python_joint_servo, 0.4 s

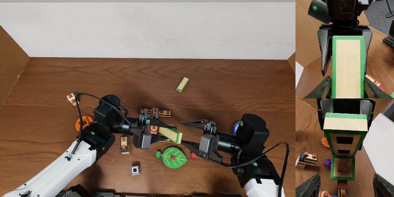R joints -1 51 31 -8 -75 -62, 213 -92 255, 25 96 -12, 81 -14 57, 55. L joints -29 73 42 18 68 45, 207 -38 273, -12 -99 -10, -83 15 -54, 31. Camera 54 4 754, 49 3 -87, 3 -100 -2
right.servo_j([-0.009, 0.898, 0.548, -0.136, -1.314, -1.075])
right.gripper.move(0.055)
left.servo_j([-0.511, 1.280, 0.729, 0.315, 1.194, 0.790])
left.gripper.move(0.031)

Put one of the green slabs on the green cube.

right.servo_j([-0.036, 0.899, 0.564, -0.199, -1.347, -1.158])
right.gripper.move(0.057)
left.gripper.move(0.000)
